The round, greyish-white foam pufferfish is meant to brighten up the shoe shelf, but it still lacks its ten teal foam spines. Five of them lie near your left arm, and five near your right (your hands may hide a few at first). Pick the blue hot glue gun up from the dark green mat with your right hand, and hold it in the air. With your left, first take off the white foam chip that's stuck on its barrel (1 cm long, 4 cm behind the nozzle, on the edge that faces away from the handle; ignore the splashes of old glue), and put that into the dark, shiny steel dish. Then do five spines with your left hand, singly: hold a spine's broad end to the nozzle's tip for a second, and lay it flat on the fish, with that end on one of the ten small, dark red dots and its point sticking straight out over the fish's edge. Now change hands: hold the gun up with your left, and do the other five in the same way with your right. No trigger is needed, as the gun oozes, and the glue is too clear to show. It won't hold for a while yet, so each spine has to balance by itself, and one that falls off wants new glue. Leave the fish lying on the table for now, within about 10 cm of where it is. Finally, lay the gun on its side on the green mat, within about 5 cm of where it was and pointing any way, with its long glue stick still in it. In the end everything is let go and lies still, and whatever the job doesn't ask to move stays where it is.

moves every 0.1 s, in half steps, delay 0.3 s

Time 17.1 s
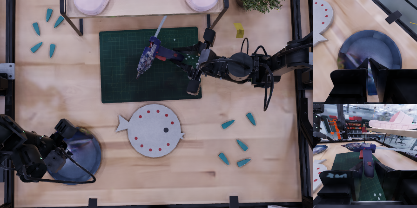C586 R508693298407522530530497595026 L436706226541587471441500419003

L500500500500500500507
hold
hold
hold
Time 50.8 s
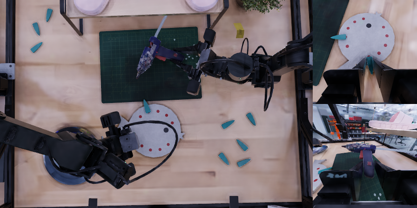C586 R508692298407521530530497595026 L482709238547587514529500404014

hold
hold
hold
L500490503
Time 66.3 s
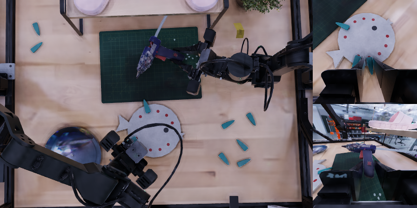C586 R508692298407521530530497595026 L487709232535587534571499429021

hold
L500490500
L500480500
L500472500
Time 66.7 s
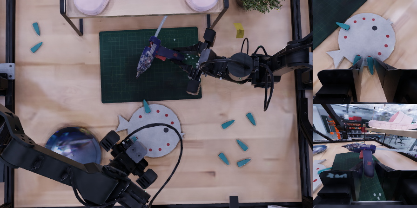C586 R508692298407521530530497595026 L487709233535587534571499429024

L500470500
L500472500
L501484502
L501494502
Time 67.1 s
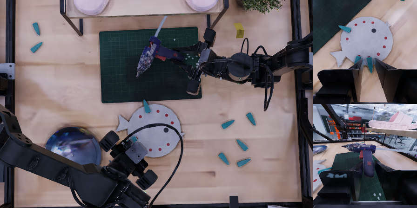C586 R508692298407521530530497595026 L487705233535587534571500429024

hold
hold
hold
hold
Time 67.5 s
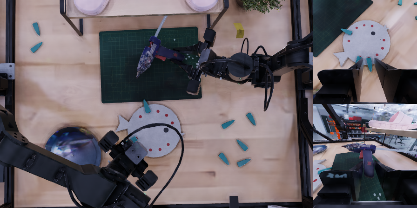C586 R508692298407521530530497595026 L487703233535587534571499429024

L501496510500498500500
L497486539498494501500
L493474585498486504500
L485462625498480507500
L470454651498474507500
L445454671496470508500
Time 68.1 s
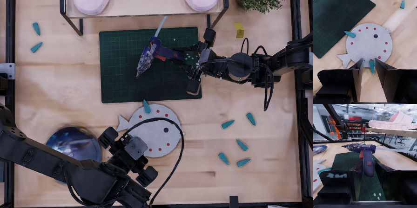C586 R508692298407521530530497595026 L487701238533587535573500432024

L419456680494468508500
L391462678491466508500
L369470665491464508500
L350482642490462506500
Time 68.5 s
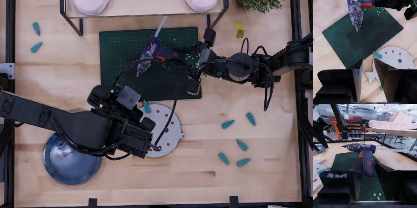C586 R508692298407521530530497595026 L479691269522590538585502447024

L340494614491462505500
L338506584490464503500
L345514557490466503500
L361522533491470502500
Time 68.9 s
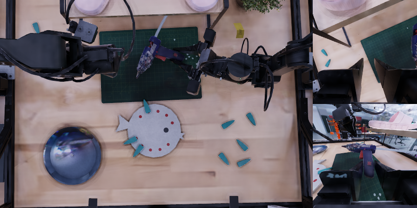C586 R508692298407521530530497595026 L457685298510593536594503467024

L382524515493474501500
L408524502494480500500
L435520497494484500500
L462514498497490500500
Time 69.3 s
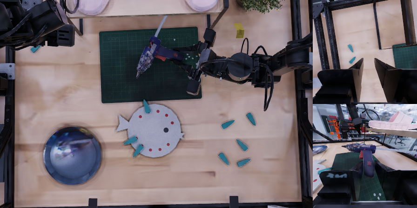C586 R508692298407521530530497595026 L424688311499595531600503493024

L486504499
hold
hold
hold
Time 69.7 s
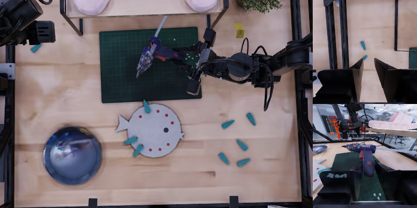C586 R508692298407521530530497595026 L412691311497596528600503502024

hold
L500504503497498500500
L497516513492490499500
L495530525483480499500
L493544535479474497500
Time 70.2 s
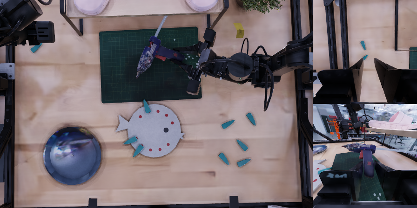C586 R508692298407521530530497595026 L412691311497596528600503502024

L488552542476470494500
L482554544477468491500
L478552539478468490500
L479544531481474490500
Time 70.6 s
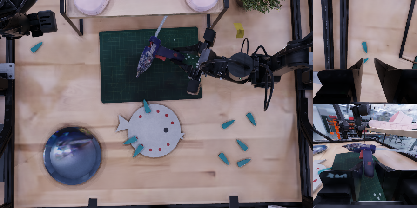C586 R508692298407521530530497595026 L411697316495599515599502517024

L487528519489484493500
L494510508496494498500
hold
hold
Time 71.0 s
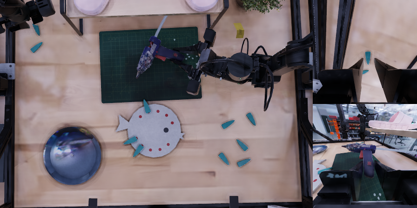C586 R508692298407521530530497595026 L407707323500600501593500536024

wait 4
L500508500
L502518499
L500520497
L499518498
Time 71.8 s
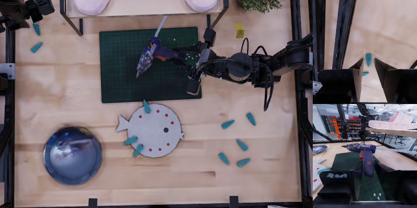C586 R508692298407521530530497595026 L406708324500600500593500537024

L497514497
L500508500500498500487
L500504497500498500487
L500502500499500498491
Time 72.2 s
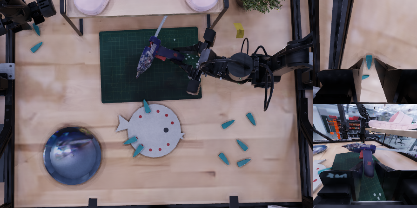C586 R508692298407521530530497595026 L406711323500600500593500537024

L498498501
hold
hold
L500488500502500499505
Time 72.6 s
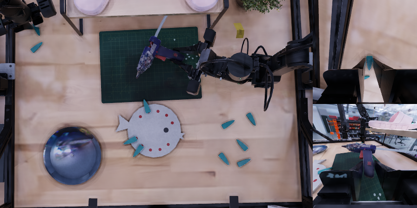C586 R508692298407521530530497595026 L406711323500600500593500537015

L500476500
L500468500
L499470498
L499478498
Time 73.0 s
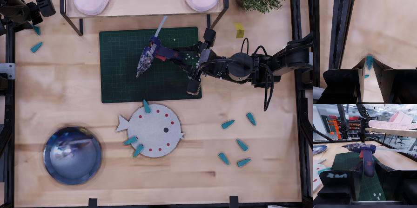C586 R508692298407522530530497595026 L406710323501600500593499538015

L501490502
hold
hold
hold
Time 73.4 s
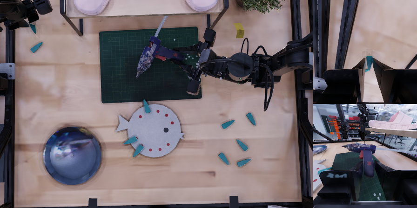C586 R508692298407522530530497595026 L406705323501600500593499538015

hold
L508488491501508502500
L526458465501532502500
L540426432503558500500
L535412408503572500500
L519420408503568500500
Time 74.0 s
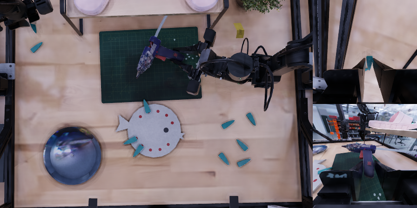C586 R508692298407522530530497595026 L408703322501600501594499533015

L504448436503546500500
L498478473503520500500
L498496494
hold
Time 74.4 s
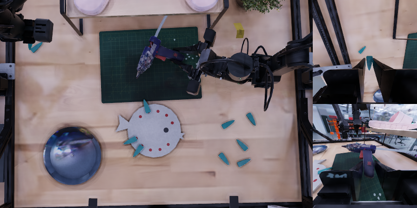C586 R508692298407522530530497595026 L413687306501600502599499489015

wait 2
L507498502
L529492510503506500500
L564486517508514501500
L598484517514520501500
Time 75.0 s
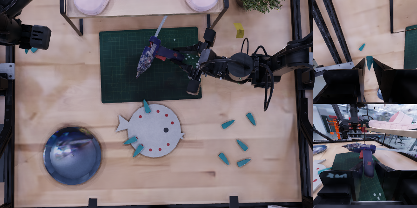C586 R508692298407522530530497595026 L413686304501600503599499484015

L629484507517524499500
L653490489517528496500
L669500465518530493500
L674508437519530492500
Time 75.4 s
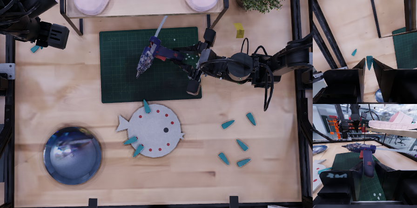C586 R508692298407522530530497595026 L427683306501600509596501474015

L665516414518528490500
L645524396514526488500
L617526397511522488500
L584524411508516491500
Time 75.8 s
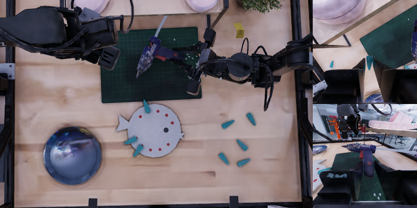C586 R508692298407522530530497595026 L460684297509597521589502454015

L549516443503510495500
L519506479
L503502497
hold
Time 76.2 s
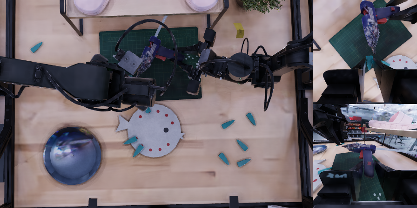C586 R508692298407522530530497595026 L480689280518595526582500443015

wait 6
L503502503
L504502505
L504502505
L504500505
L504498505
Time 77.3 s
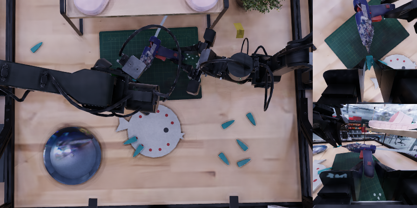C586 R508692298407522530530497595026 L483691278519595526581499442015

L504498505
L504498505
hold
hold
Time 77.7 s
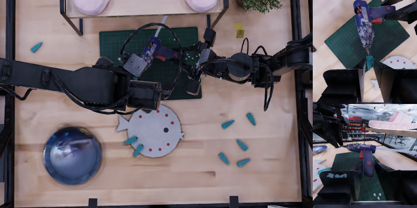C586 R508692298407522530530497595026 L484691279519595526581499442015

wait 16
L497502497
L498502494
L496502493
L494502492
L494502492
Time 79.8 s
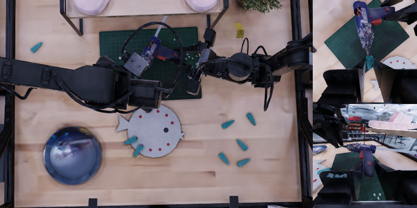C586 R508692298407521530530497595026 L484691279519595526581499442015

L496502495
hold
hold
hold
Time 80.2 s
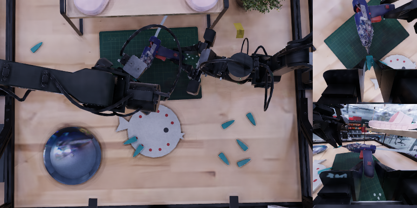C586 R508692298407521530530497595026 L483691278519595526581499441015

hold
L502502493497498500500
L514504473493494501500
L530510446486488502500
L541516418480482501500
L543522399477476504500
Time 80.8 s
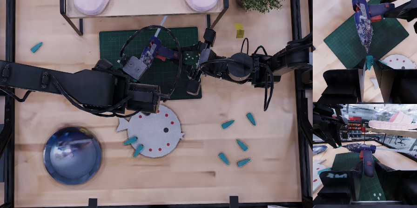C586 R508692298407521530530497595026 L484691276519595525582499442015

L538528384474472506500
L532534376474472509500
L521538375476472512500
L511538386480472514500
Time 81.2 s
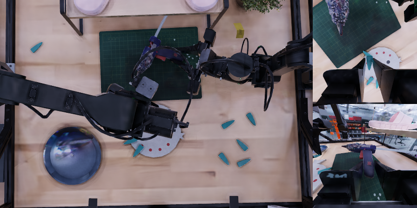C586 R508692298407521530530497595026 L491695259514598515589494455015

L501534402485474513500
L497528424488480510500
L497518456492488506500
L499506483
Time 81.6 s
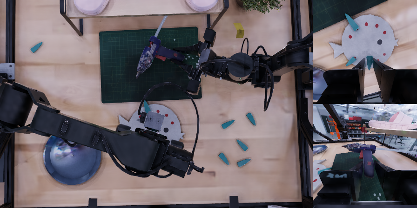C586 R508692298407521530530497595026 L494702236504600503597497474014

hold
hold
hold
hold
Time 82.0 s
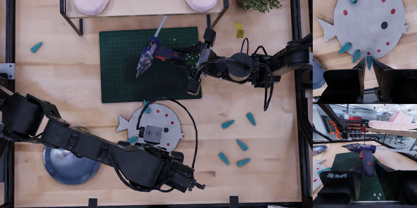C586 R508692298407521530530497595026 L494705228500600499598499482014

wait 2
L500508500
L497516500
L497520500
L500518500
L500512500
L498508501501502502514
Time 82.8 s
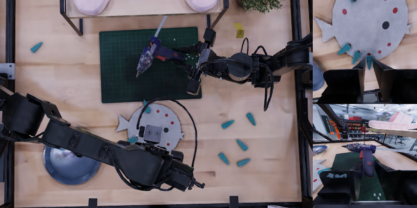C586 R508692298407521530530497595026 L494707228500600499598500482014

L500502500500500500508
hold
hold
hold
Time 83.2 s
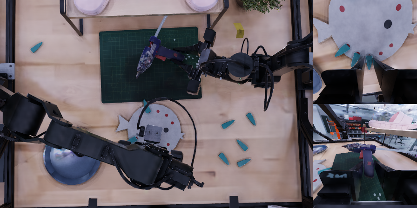C586 R508692298407521530530497595026 L494709228500600499598500482018

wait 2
L498492501
L497482500
L498472501500500500505
L500466500500500500505
L502470499
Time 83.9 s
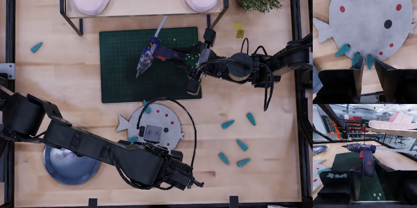C586 R508692298407521530530497595026 L493709228500600499598500481023

L500484500
hold
hold
hold
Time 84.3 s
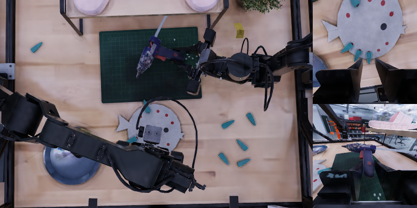C586 R508692298407521530530497595026 L493703228500600499598500481027

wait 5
L501494507500498500500
L499484530500488500500
L495470562500472500500
L489458593498456501500
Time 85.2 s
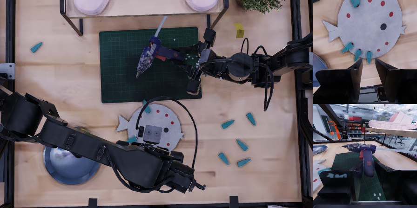C586 R508692298407521530530497595026 L493703228500600499598500482027

L476448617498446501500
L459442634500436503500
L441442644498428504500
L421444645497420503500
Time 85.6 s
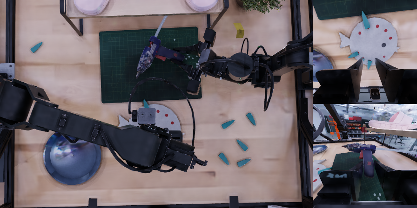C586 R508692298407521530530497595026 L492696242500600499600500504027

L400450642497416503500
L382458630498416501500
L368470613498414501500
L364482593497416503500
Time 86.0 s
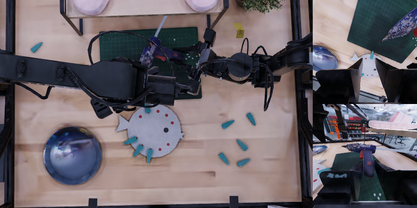C586 R508692298407521530530497595026 L480683271499600499585501553027

L363492570497420503500
L369500552497424503500
L382508534498432501500
L398514518498440501500
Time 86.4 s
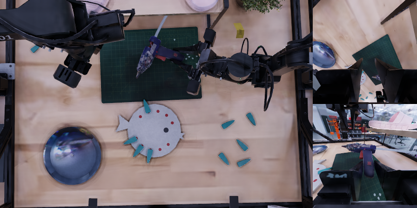C586 R508692298407521530530497595026 L454677293499600498541503591027

L418516509498452501500
L440514503498464501500
L464510501498478501500
L484504500498490501500
